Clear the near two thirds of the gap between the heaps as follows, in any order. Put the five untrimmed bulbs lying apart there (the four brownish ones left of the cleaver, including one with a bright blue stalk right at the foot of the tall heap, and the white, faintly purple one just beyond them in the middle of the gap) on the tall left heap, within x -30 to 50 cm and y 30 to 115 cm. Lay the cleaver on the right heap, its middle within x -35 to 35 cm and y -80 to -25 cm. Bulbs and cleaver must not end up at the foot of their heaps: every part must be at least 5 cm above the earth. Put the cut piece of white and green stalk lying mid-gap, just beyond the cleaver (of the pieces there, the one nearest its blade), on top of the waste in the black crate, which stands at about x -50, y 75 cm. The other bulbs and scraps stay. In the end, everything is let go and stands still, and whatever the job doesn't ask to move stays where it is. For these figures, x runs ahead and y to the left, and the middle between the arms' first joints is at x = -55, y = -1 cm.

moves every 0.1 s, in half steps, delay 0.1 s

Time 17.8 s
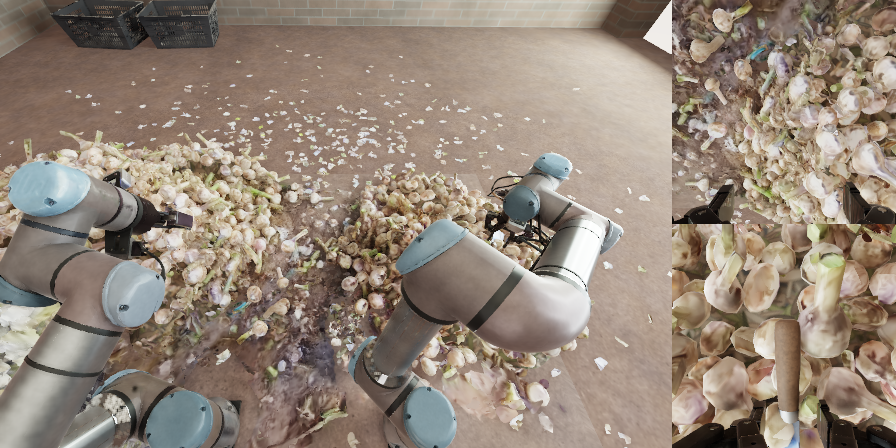C552 R633696389499600499417500556045 L404642359500587549400501499087

R500452500
R500450500
R500454500
R500466500
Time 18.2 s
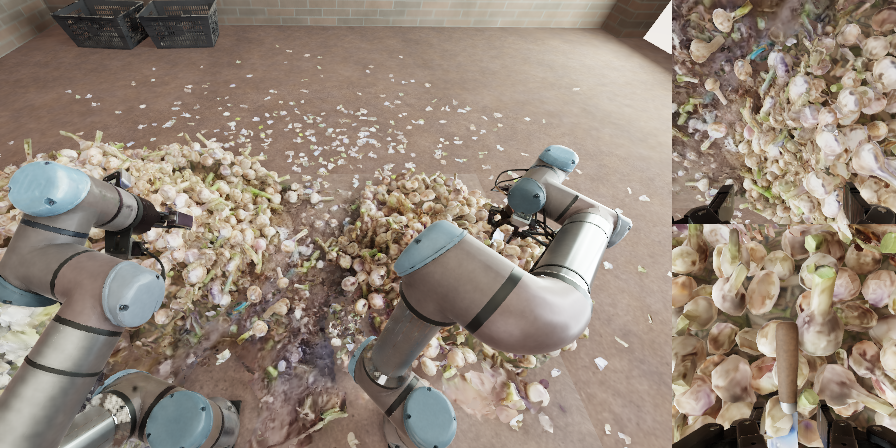C552 R633690389499600499417500556045 L404642359500587549400501499087

R500478500
R500488500
R500494500
hold
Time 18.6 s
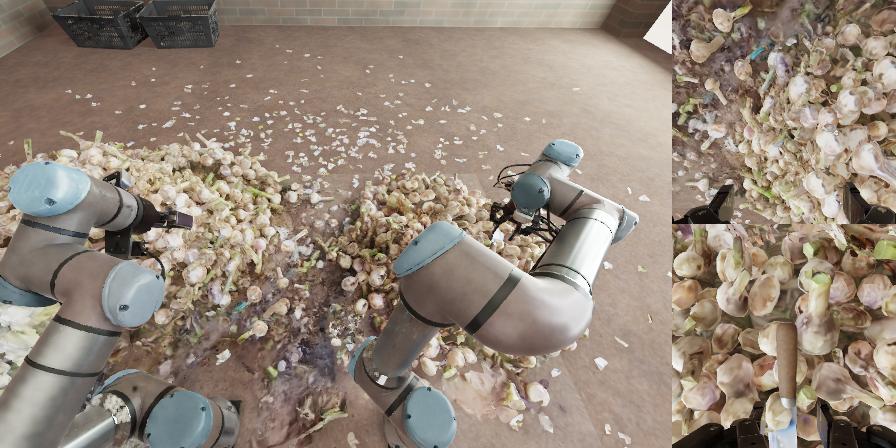C552 R633687389499600499417500556045 L404642359500587549400501499087

hold
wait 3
L506504505500502502500
L518518516496512504500
L539538534493526509500
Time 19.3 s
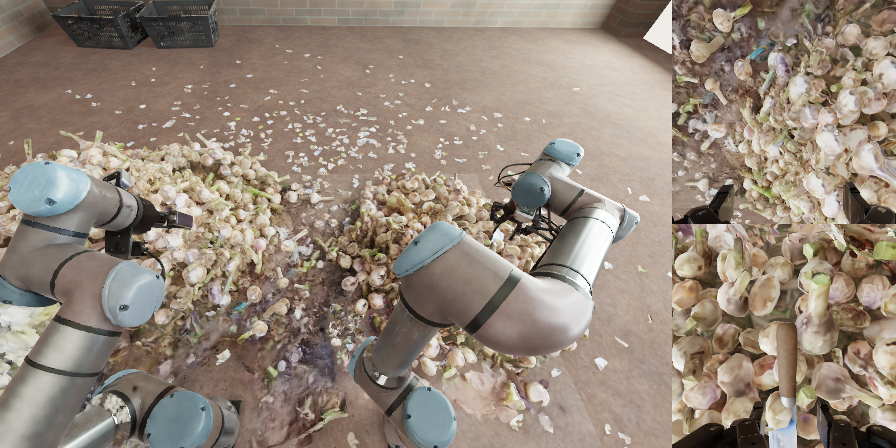C552 R633686389499600499417500556045 L404642360500587549400501499087

L565568557488542517500
L595596574484560522500
L622626585479576528500
L646654589475590532500
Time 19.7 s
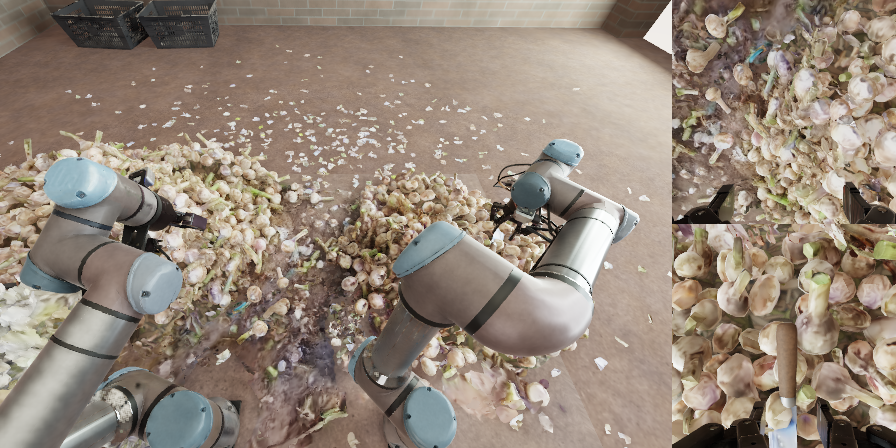C552 R633687389499600499417500556045 L410648365502589545401495515087

L664682585473602533500
L631646561477582526500
L640664550477588526500
L647678537475594526500
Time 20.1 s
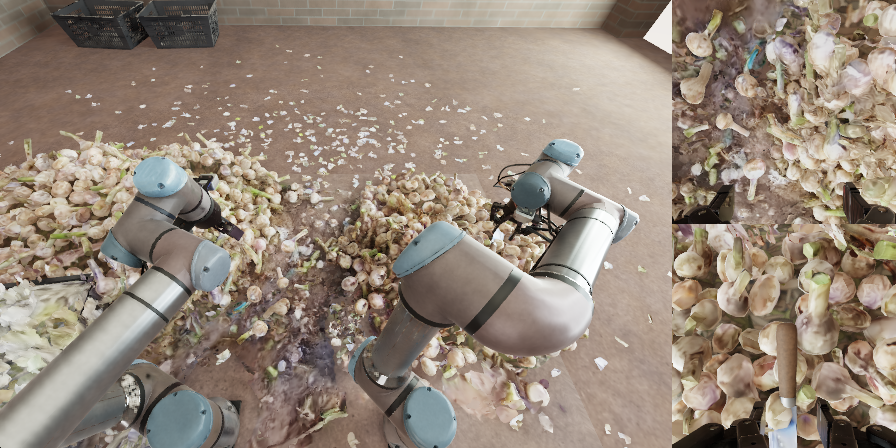C552 R633687389499600499417500556045 L428667376505594534415486551087

L662704526473606527500
L631666515478586522500
L633678501478592522500
L628684487478594520500
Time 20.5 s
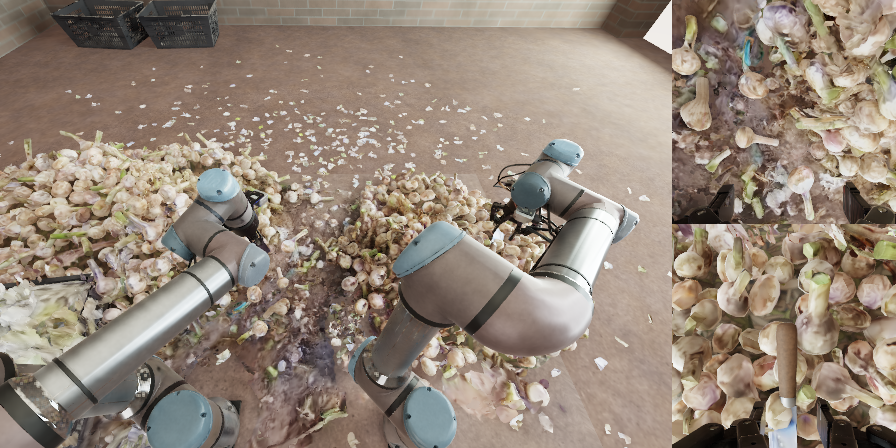C552 R633687389499600499417500556045 L445688380506597522443485581087

L629698473476600520500
L625702460476602520500
L611692453476596518500
L594670449478586514500
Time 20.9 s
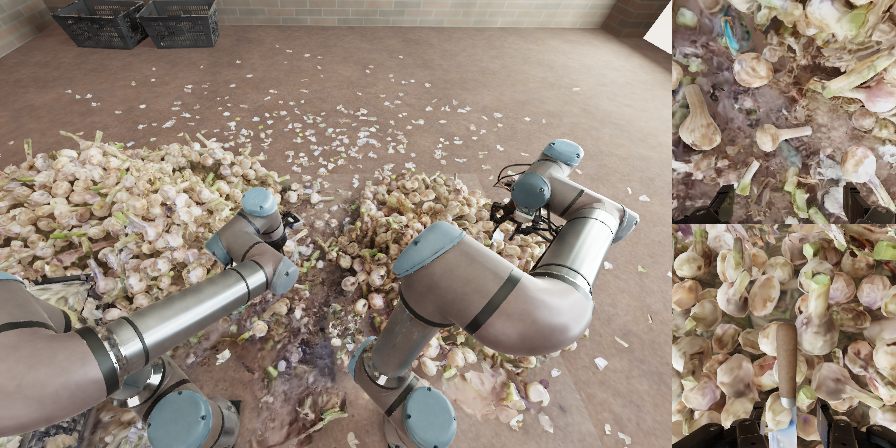C552 R633687389499600499417500556045 L461711378504599510481491598087

L573640453481570510500
L552602461485552509500
L533566473491534505500
L518540484496518504500
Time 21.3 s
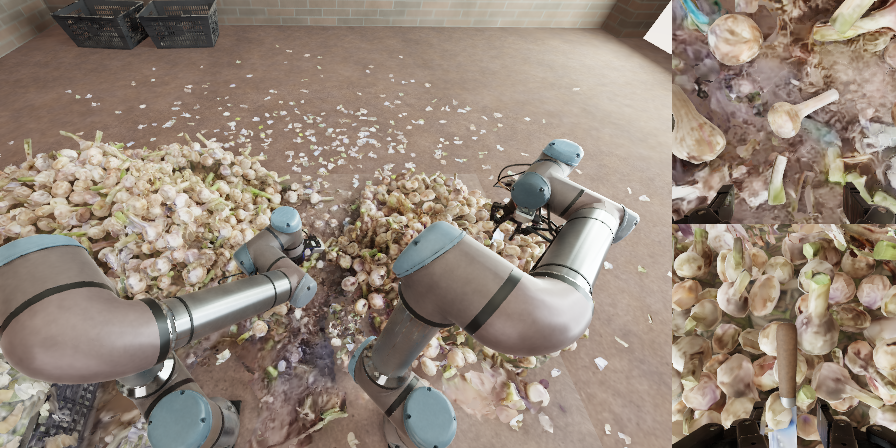C552 R633687389499600499417500556045 L470728372501600502512498599087

L509522491498510502500
L505512494
L502506496
L500504498
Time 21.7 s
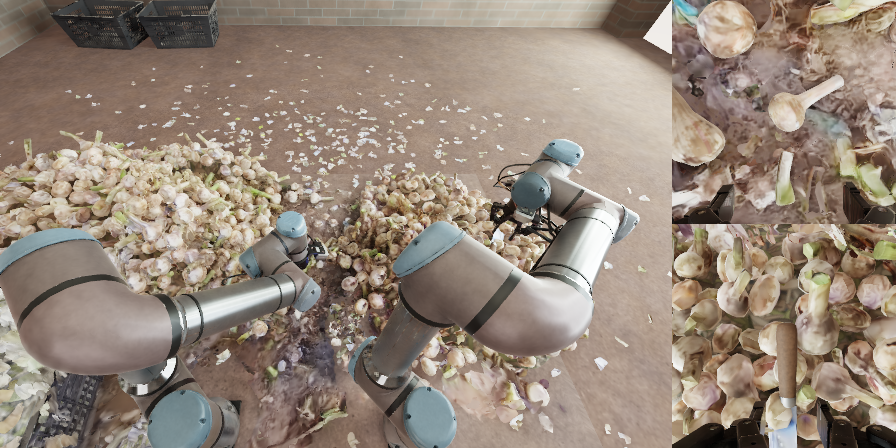C552 R633687389499600499417500556045 L472732371500600500517500598087

hold
hold
hold
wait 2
L500510500500500500460
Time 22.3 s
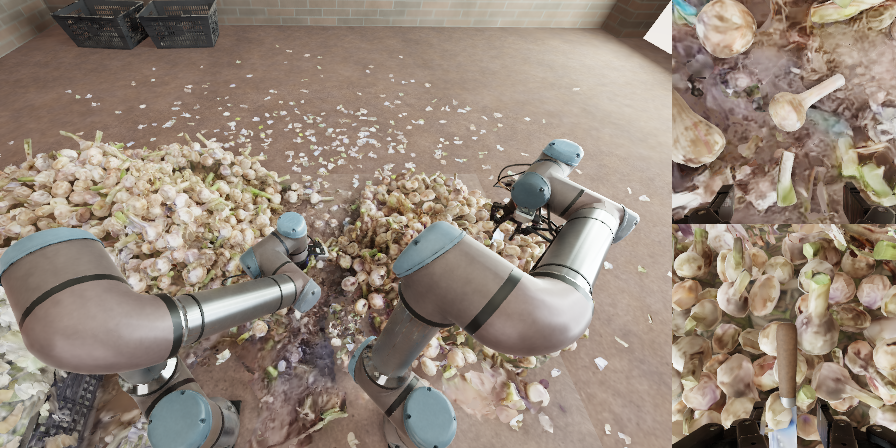C552 R633687389499600499417500556045 L472732371500600500518500598087

L500522500500500500460
L500534500500500500460
L500542500
L500542500500500500468
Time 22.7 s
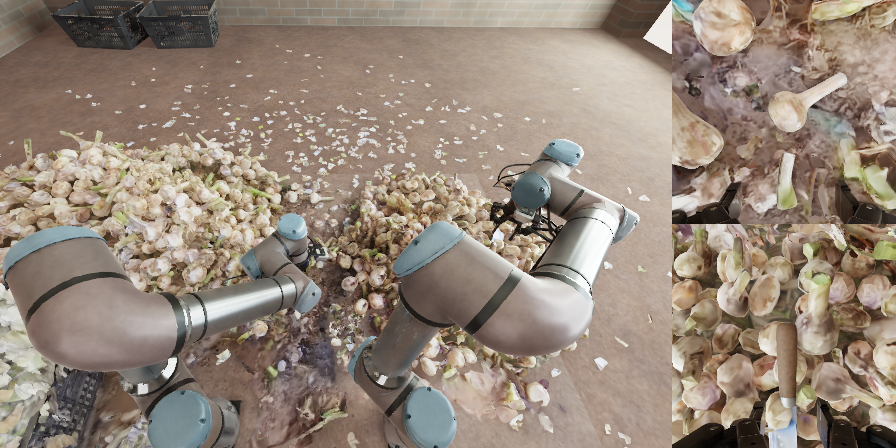C552 R633687389499600499417500556045 L472734371500600500518500598070

L500540500500500500483
L500538500
L500534500
L500530500
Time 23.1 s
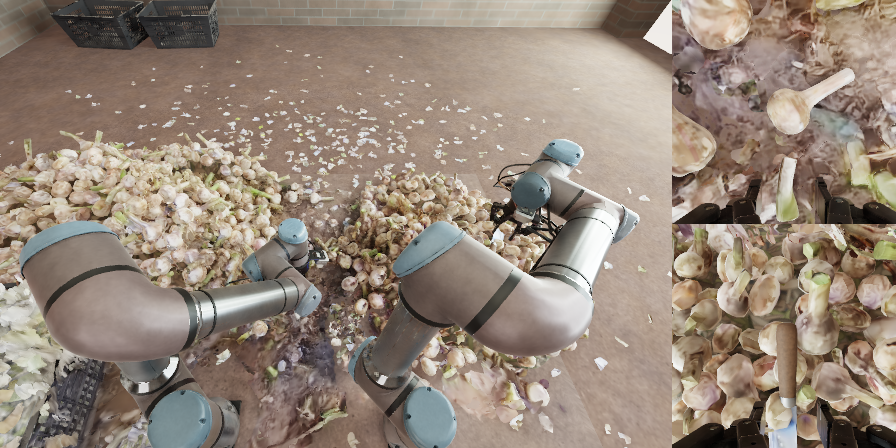C552 R633687389499600499417500556045 L472739371500600500518500598046

L500522500500500500460
L500514500500500500460
L500508500500500500460
hold
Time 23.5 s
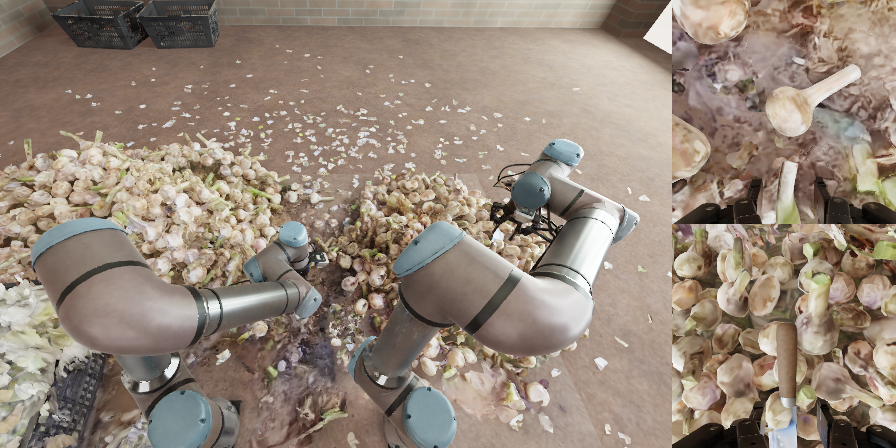C552 R633687389499600499417500556045 L472742371500600500518500598040

L500500500500500500466
L500500500500500500480
L500498500500500500491
L500498500500500500491
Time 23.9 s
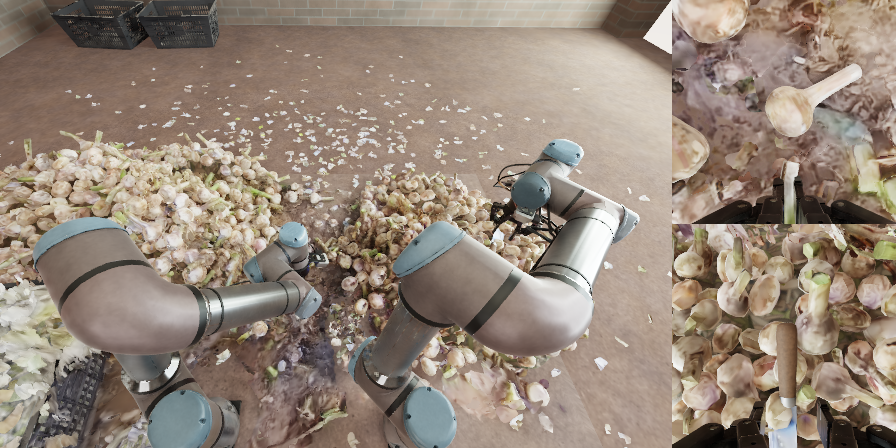C552 R633687389499600499417500556045 L472743371500600500518500598009

L500498500500500500491
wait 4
L502486502
L502474502
L502464502
L502456502
L502454502
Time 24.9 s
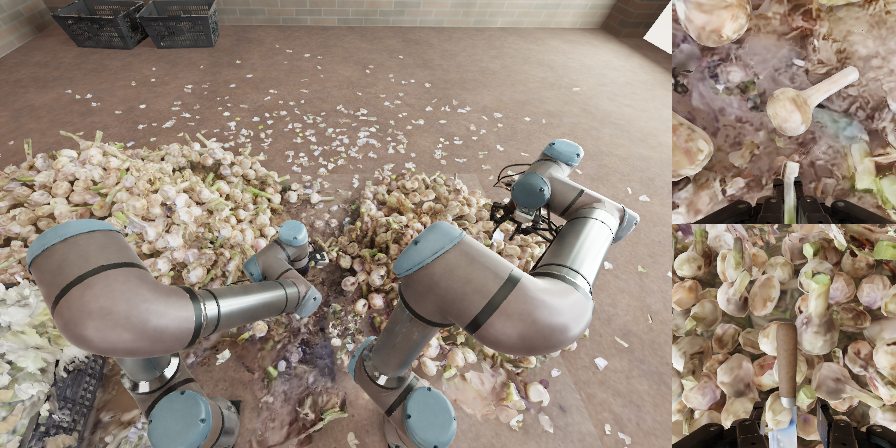C552 R633687389499600499417500556045 L472740371500600500518500598009

L502460500
L500470500
L500482500
L500490500
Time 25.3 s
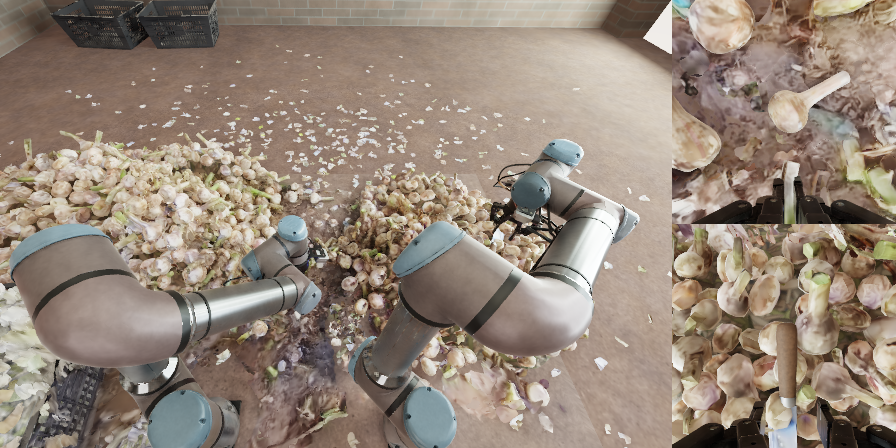C552 R633687389499600499417500556045 L472735371500600500518500598009

L502496502
L502498502
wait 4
L491492505500496500491
L468466519500486500491
L428426539504470500491
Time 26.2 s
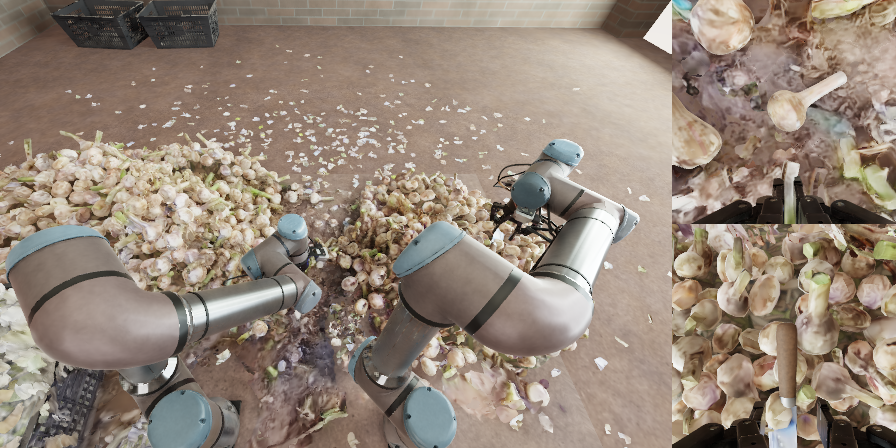C552 R633687389499600499417500556045 L472734371500600500518500598009

L378374558506452499491
L324324567510434499491
L348350553508444499491
L307316541510434501491
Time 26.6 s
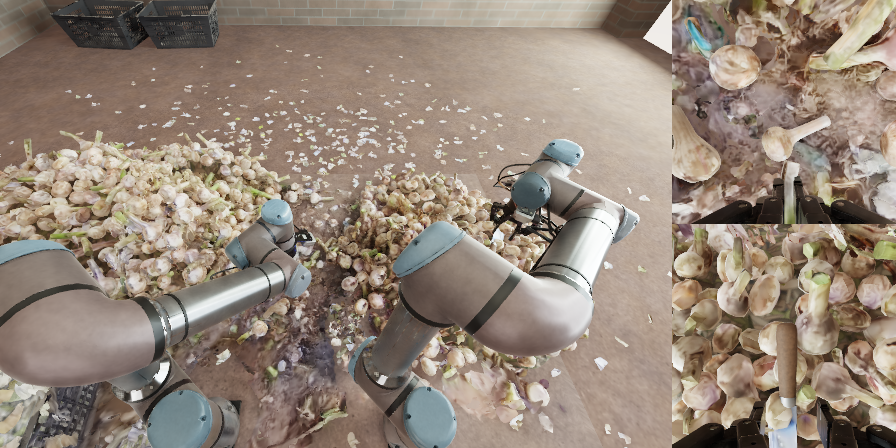C552 R633687389499600499417500556045 L460721377500600502501498600009

L351362523508450501491
L305324504510438501491
L348366497508452501491
L298324472510436501492
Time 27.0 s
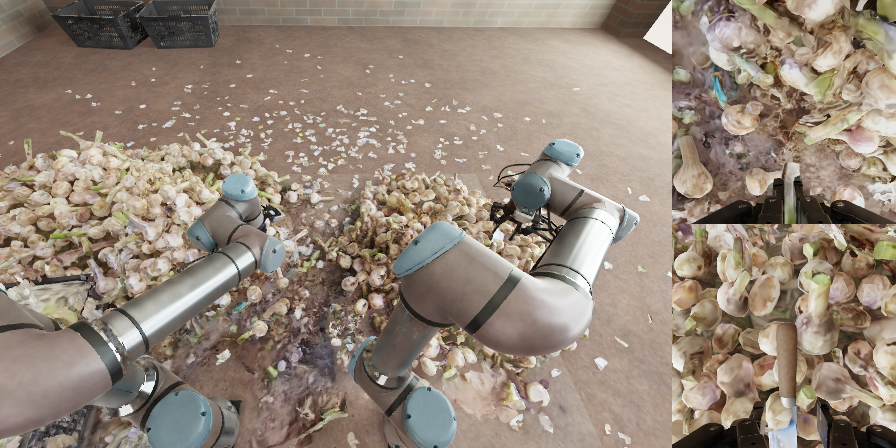C552 R633687389499600499417500556045 L439702381499600505477494597009

L344364470508450501492
L299326436510436501492
L345366444508450501492
L311336405510438501492
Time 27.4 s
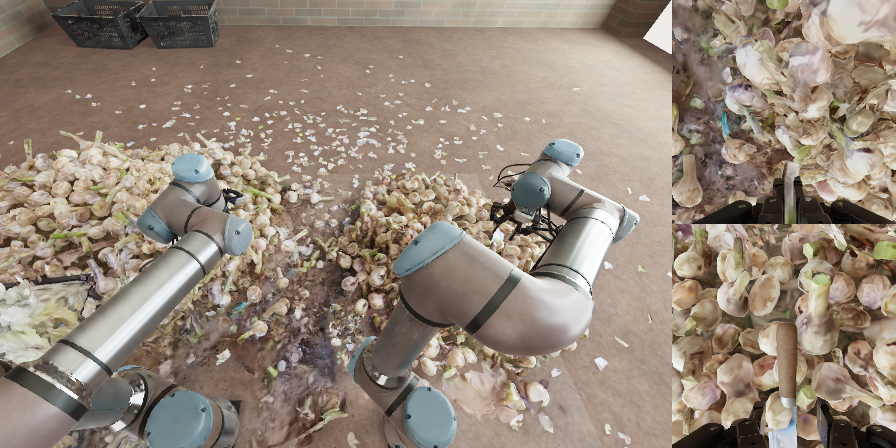C552 R633687389499600499417500556045 L418683378497600509455491589009

L355376419508452501492
L333352381508442503492
L326344348510436503492
L362374372508448503492
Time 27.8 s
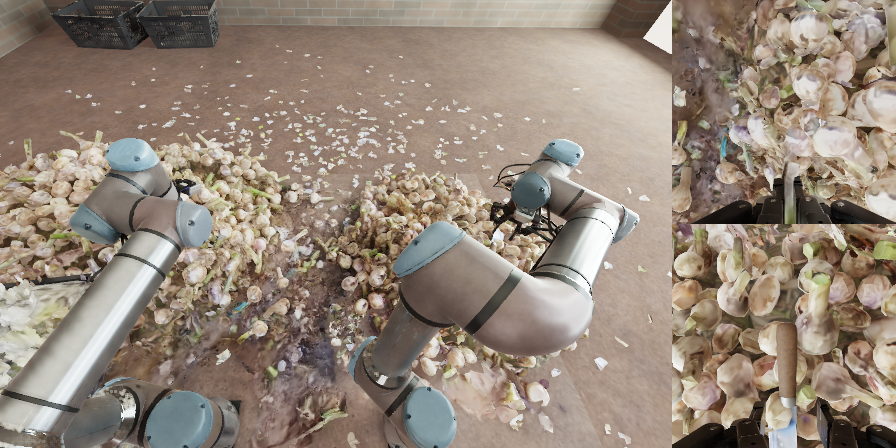C552 R633687389499600499417500556045 L398666367494599511436488576009

L368376354508446503492
L391394360508452503492
L414414379506460503492
L441440412504472500492
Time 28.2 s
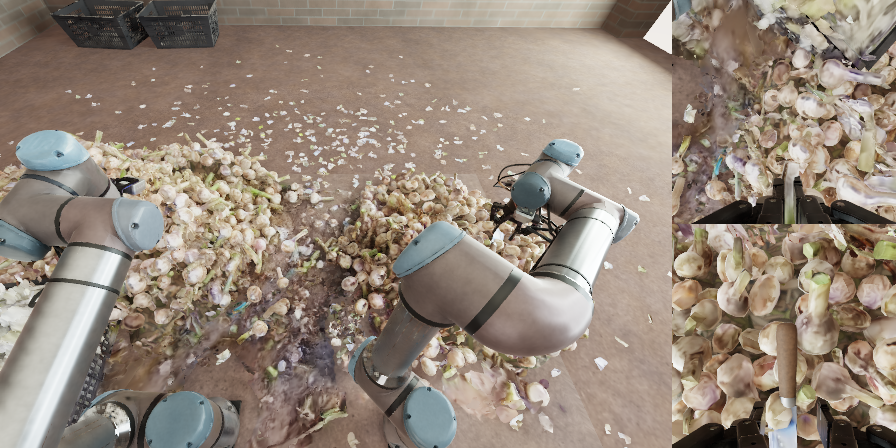C552 R633687389499600499417500556045 L382651350490599513421485559009

L465464444502482500492
L481480470502490500492
L491490485
L495496491
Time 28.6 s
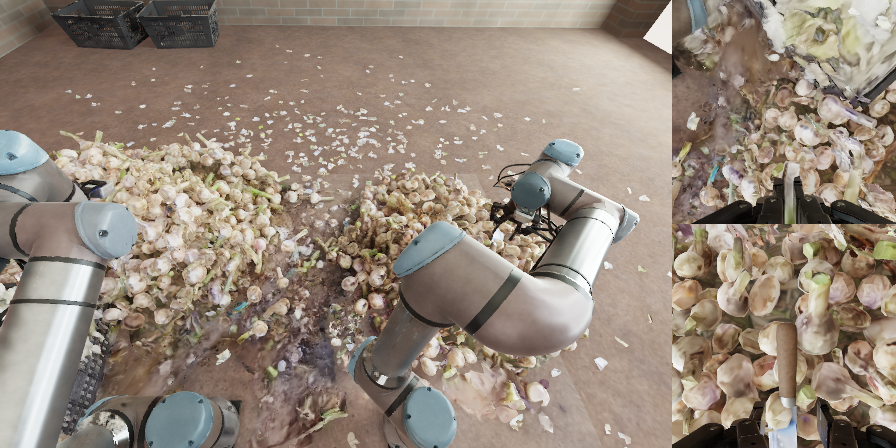C552 R633687389499600499417500556045 L376645342489599513416484551009

L496498496
hold
hold
hold
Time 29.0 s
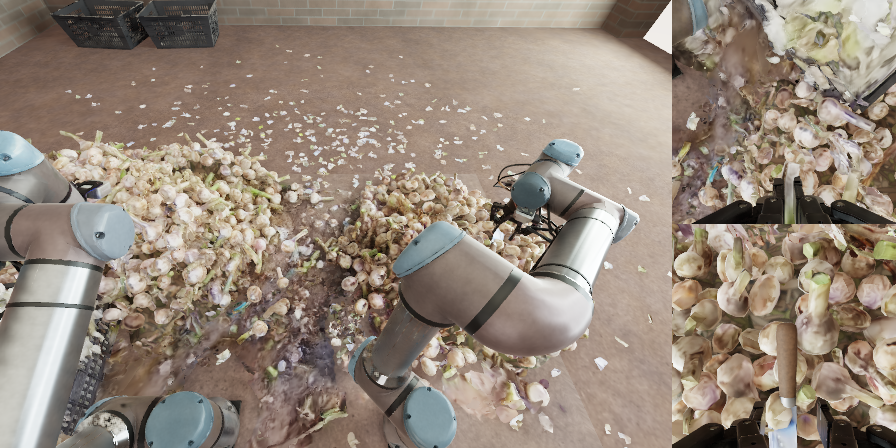C552 R633687389499600499417500556045 L376645341489598513415484550009

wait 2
L494500499500498500492
L476498498500488498492
L448492493503474494492
L413486485507456493492
L378478472509438489492
L346472456513422487492
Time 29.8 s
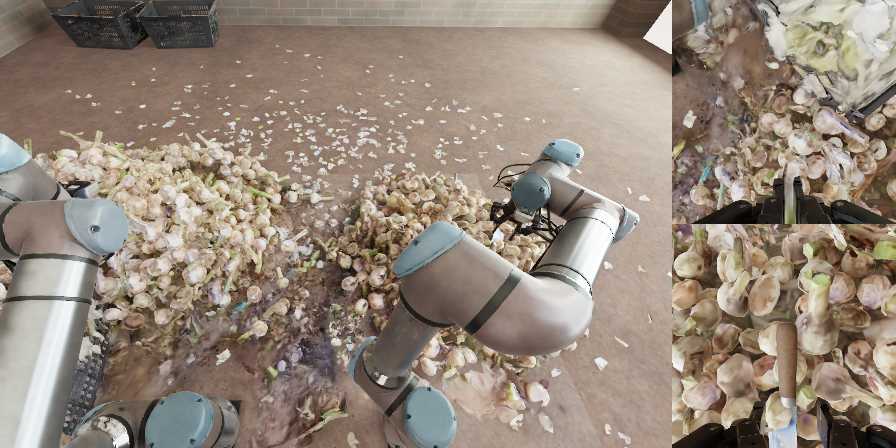C552 R633687389499600499417500556045 L370644340489599513411484542009

L318470435516410485492
L296468413518402486492
L284466390519398488492
L282466368521398488492
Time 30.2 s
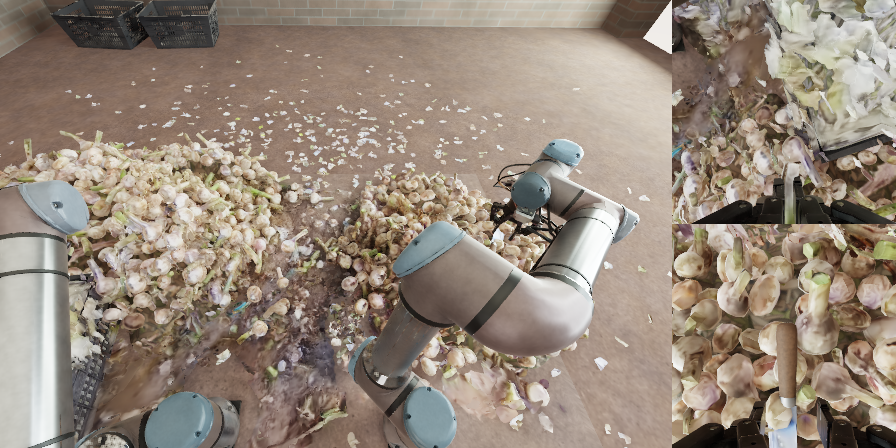C552 R633687389499600499417500556045 L350641333490598515401488507009

L290468350521400490492
L307472342521406492492
L333476342519416496492
L365480360516430498492
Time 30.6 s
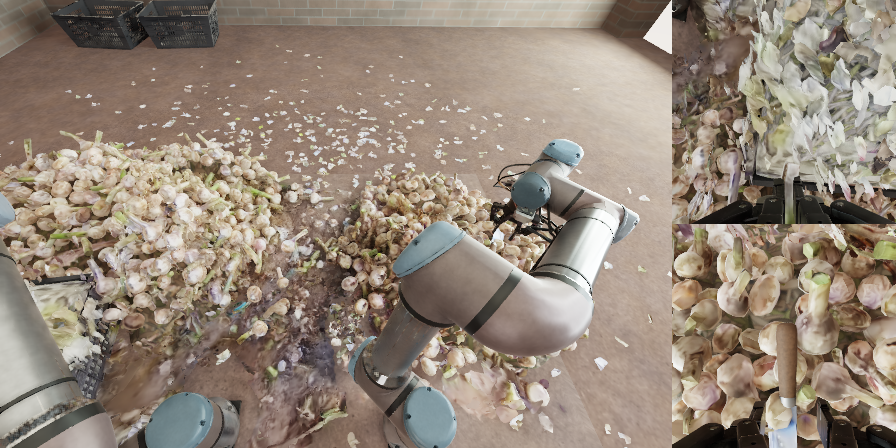C552 R633687389499600499417500556045 L324637317487597518406494465009

L403484390512448499492
L437490427508468499492
L464492458506482499492
L482496480504490500492
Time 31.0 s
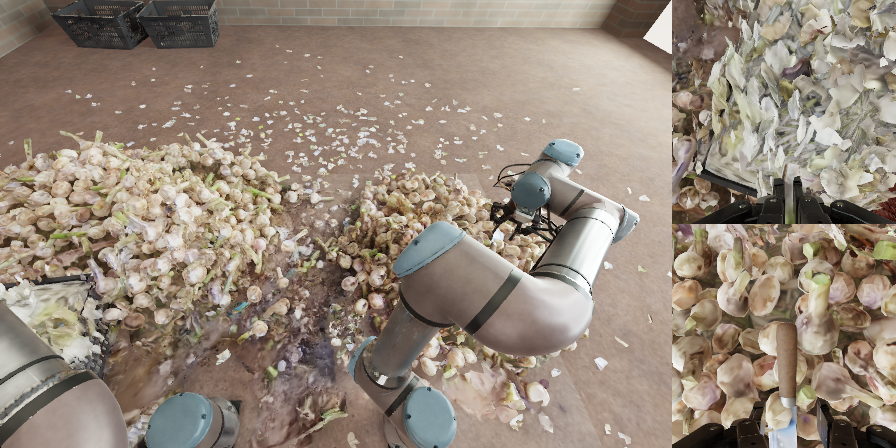C552 R633687389499600499417500556045 L311635302483597520417497444009

L491496491
L494498497
hold
hold
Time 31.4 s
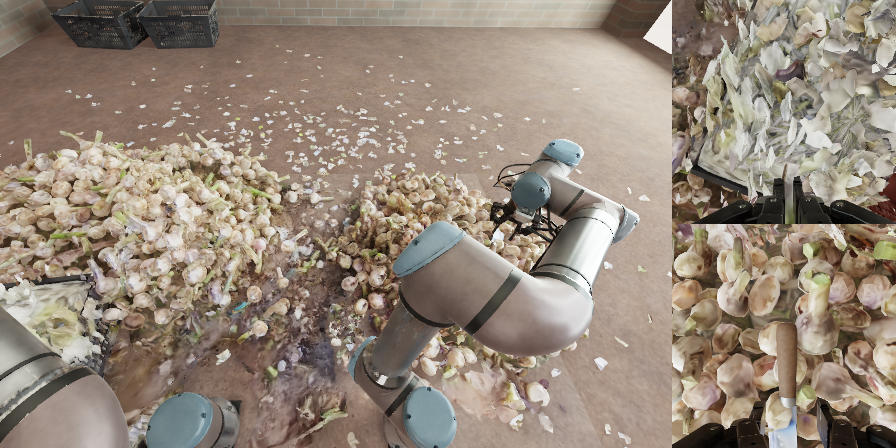C552 R633687389499600499417500556045 L309635301482596520419498441009

hold
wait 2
L462510478
L391528429
L355538399
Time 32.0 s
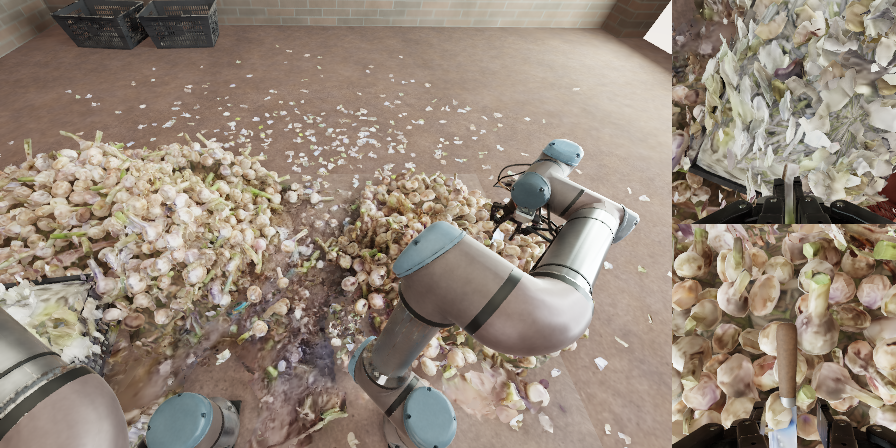C552 R633687389499600499417500556045 L308635300482596521419498441009

L372534409
L408524430
L448514459
L474506477
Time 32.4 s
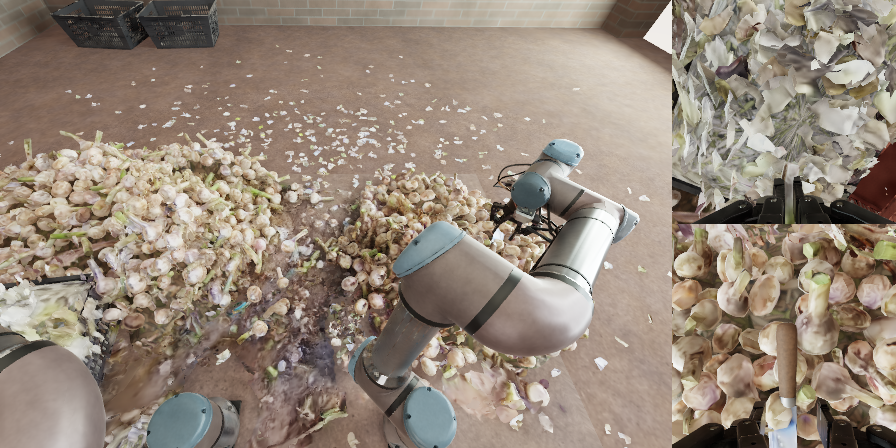C552 R633687389499600499417500556045 L293639290482596521419498441008

L487502489
L494500495
hold
hold
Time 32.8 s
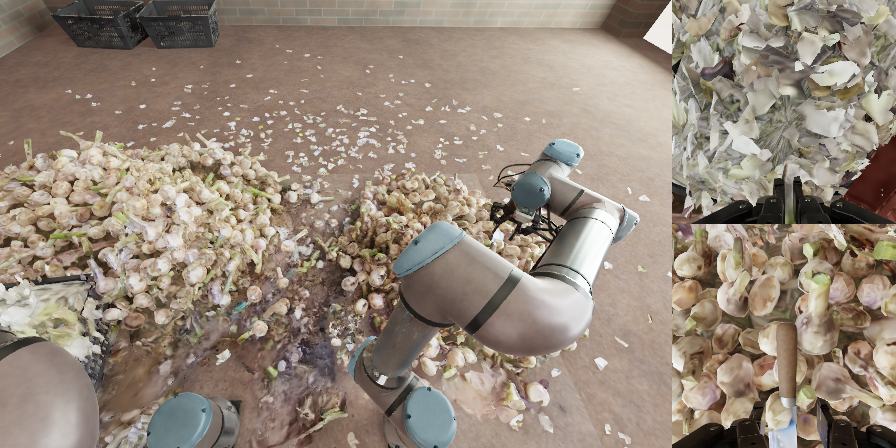C552 R633687389499600499417500556045 L291640288482596521419498441008

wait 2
L511538493492500495492
L530608479481500486492
L541644468476500483492
L537626472479500486492
L528590479485500490492
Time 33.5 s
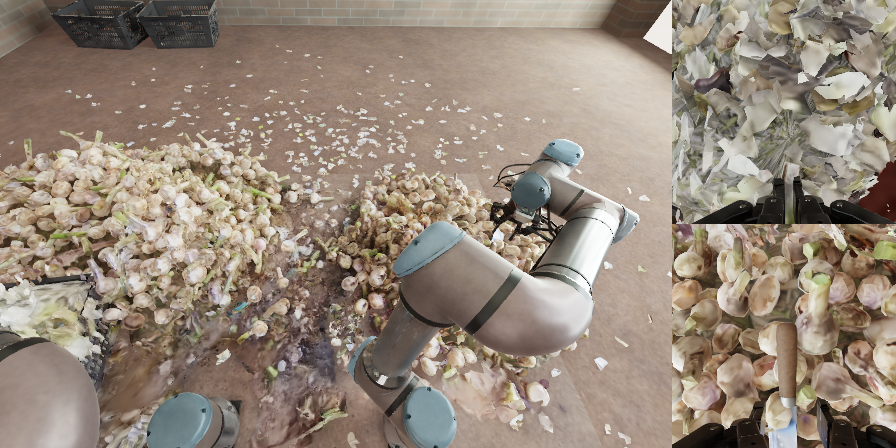C552 R633687389499600499417500556045 L293649286486598515419498441008

L517552488491500493492
L511526493
L506512497
L504508498
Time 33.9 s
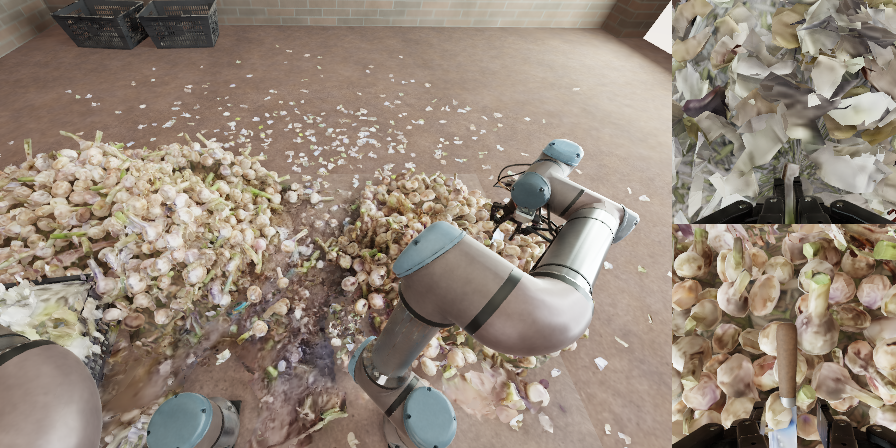C552 R633687389499600499417500556045 L295657284489599511419497441008

L504504498
hold
hold
hold
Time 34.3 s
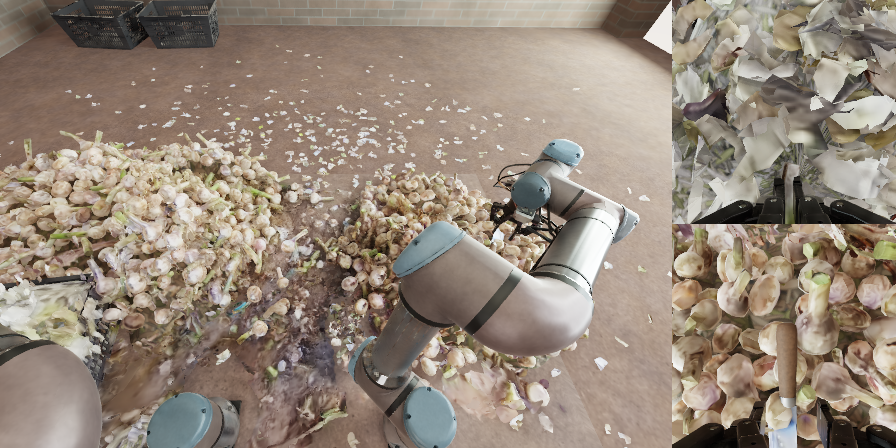C552 R633687389499600499417500556045 L296658284490599510419498441008

hold
L500498500502500502525
L498498502502500502525
L498498502502500502525
L498500502500500500525
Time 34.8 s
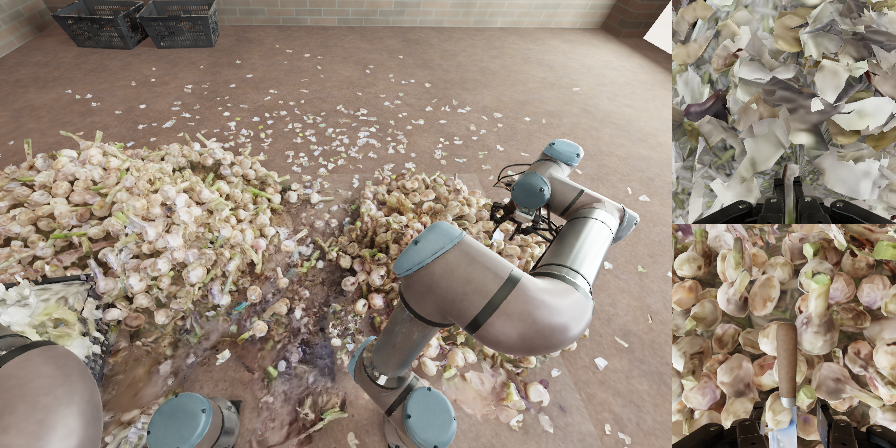C552 R633687389499600499417500556045 L296658284490599510419498441012

L498500500500500500518
hold
hold
hold
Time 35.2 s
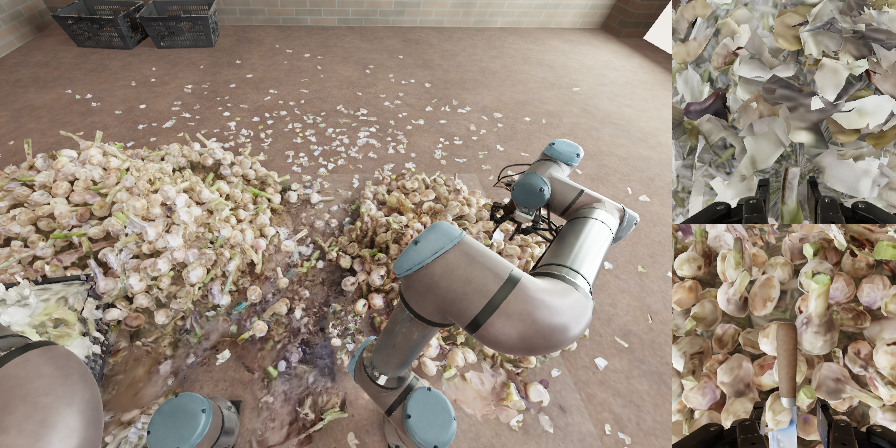C552 R633687389499600499417500556045 L296658284489599510419498441033

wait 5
L502488500
L502476500
L502464498
L502462498
L502458498502500502540
L502458498502500502540
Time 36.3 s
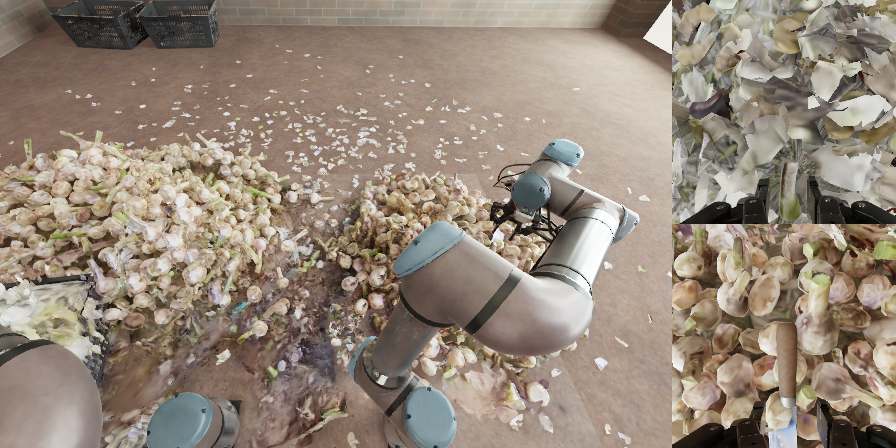C552 R633687389499600499417500556045 L296654284490599510419498441033

L502454498502500500540
L504452498502500500540
L504452498500500500536
L502466498500500500522
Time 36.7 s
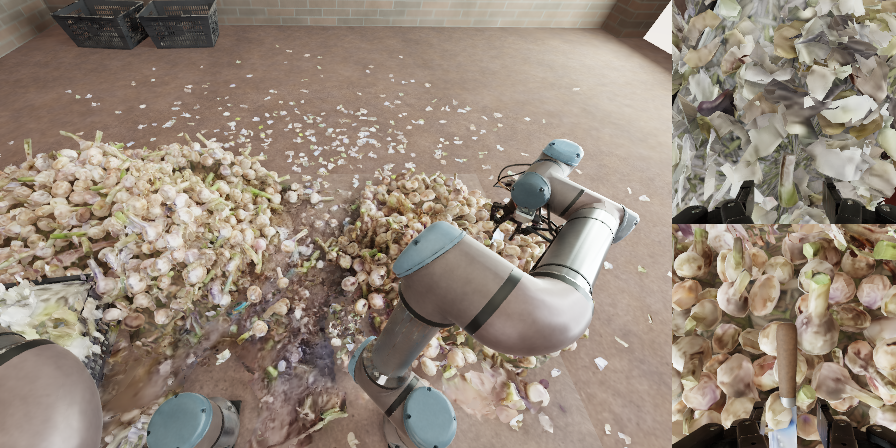C552 R633687389499600499417500556045 L296649283489599511419498441066

L502478500500500500507
L500488500500500500507
L500494500
hold
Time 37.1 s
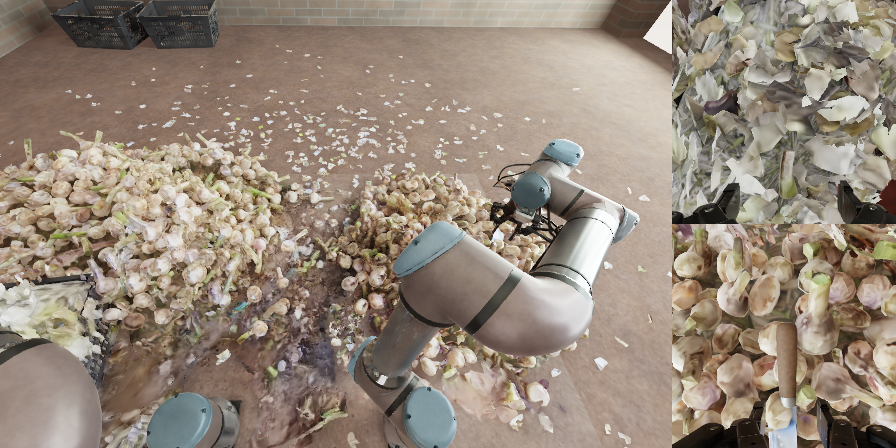C552 R633687389499600499417500556045 L296646283489599511419498441080

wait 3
L505500509500502500500
L517500532500508500500
L537500568498518500500
L565500609496528500500
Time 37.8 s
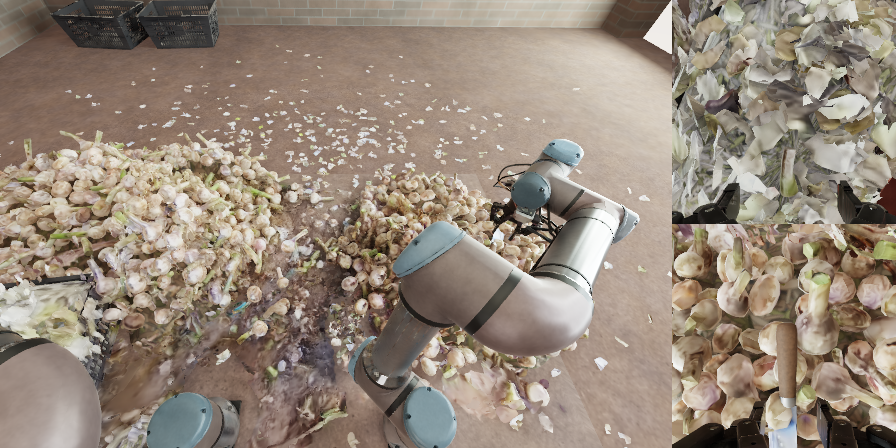C552 R633687389499600499417500556045 L297646284489599511419498442080

L596502646494538499500
L627504676494548499500
L659506693492558499500
L632504650494548499500
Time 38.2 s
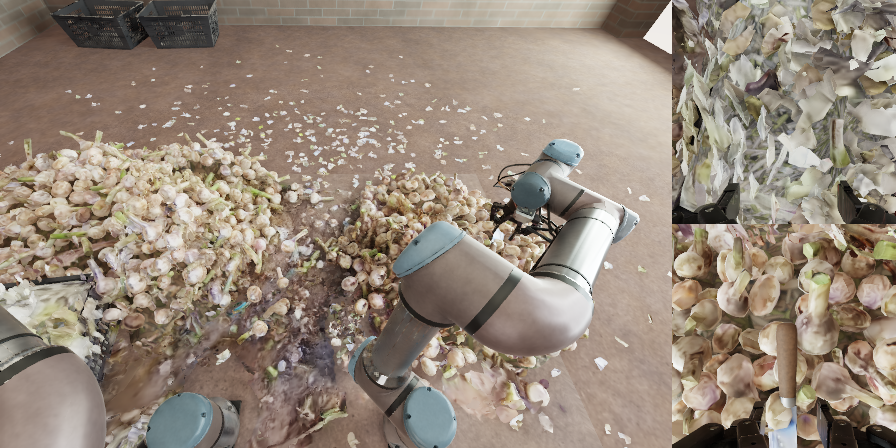C552 R633687389499600499417500556045 L307646300491599510411497455080

L656506650494552499500
L676508646492558499500
L708512650492566501500
L671510616494554501500
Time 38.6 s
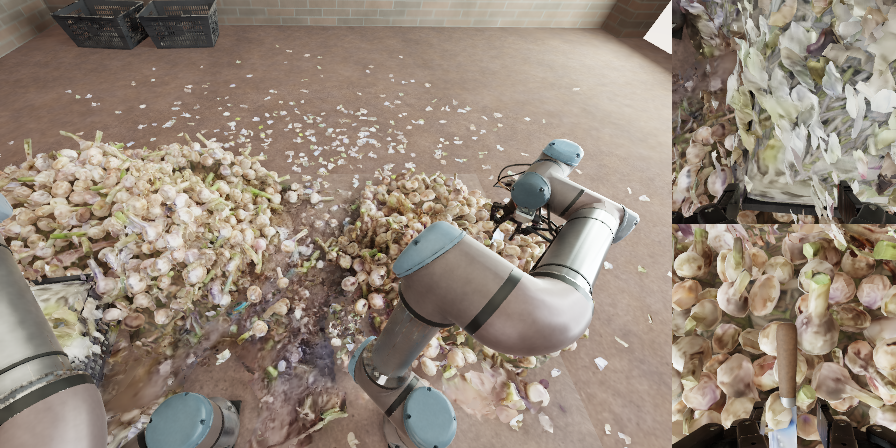C552 R633687389499600499417500556045 L325646320494599509403496476080

L687514603494558501500
L694516588494560503500
L711520580492566503500
L716522566491568505500
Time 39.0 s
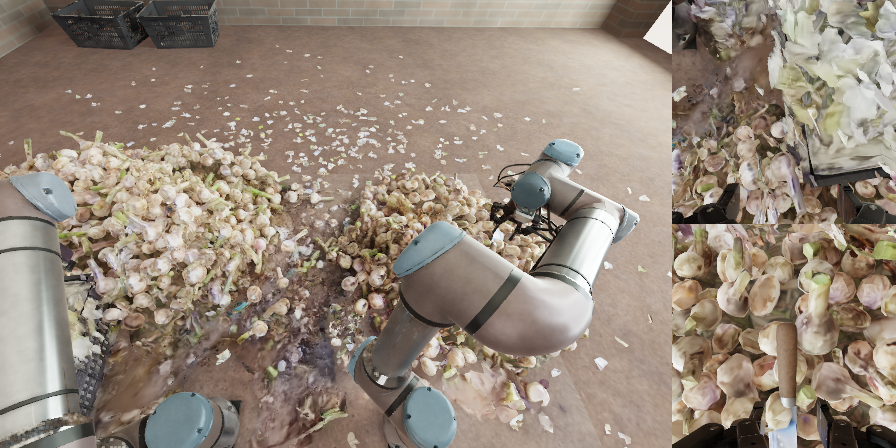C552 R633687389499600499417500556045 L348647334495600508400495501080

L708522547493566505500
L690522531493562505500
L663520516495554506500
L630518507496544504500
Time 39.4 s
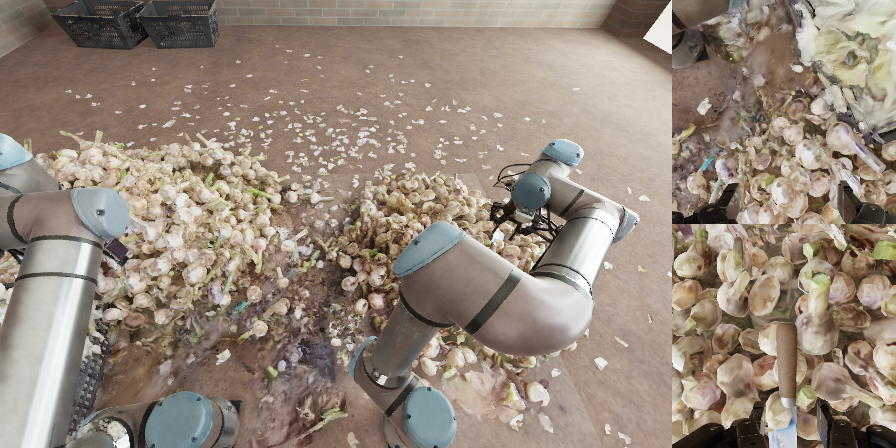C552 R633687389499600499417500556045 L373650341495600506404493528080

L594514501498532504500
L559510498498522502500
L534508497500512502500
L516504498500506500500
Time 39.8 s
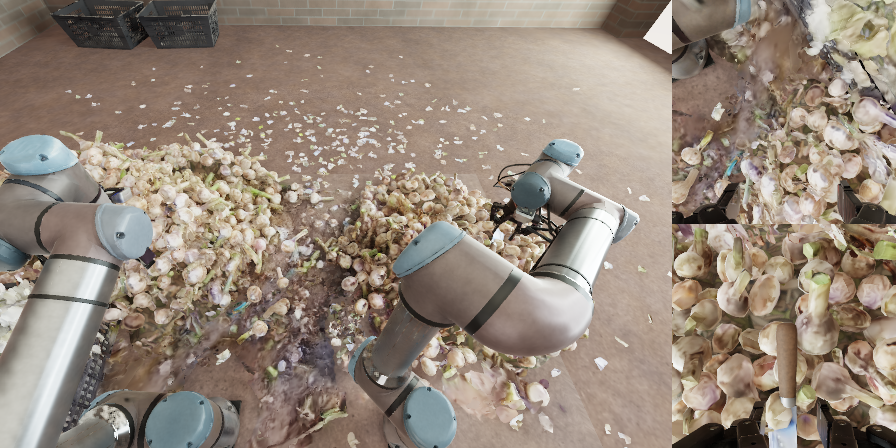C552 R633687389499600499417500556045 L386651342494600506410493543080

L508504499
L504502498
hold
hold
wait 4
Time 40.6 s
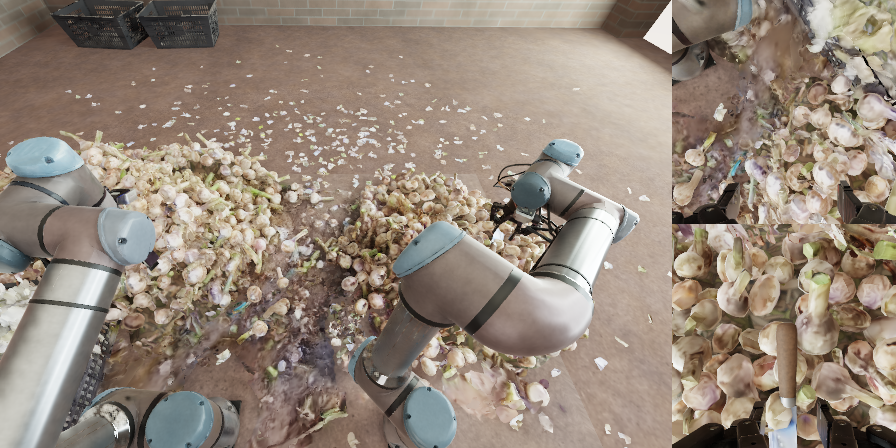C552 R633687389499600499417500556045 L387652342495600506411493544080

L504506517
L522520557498504500500
L551546616498506500500
L588582680496510498500
L631622736496514496500
L615606696496512496500
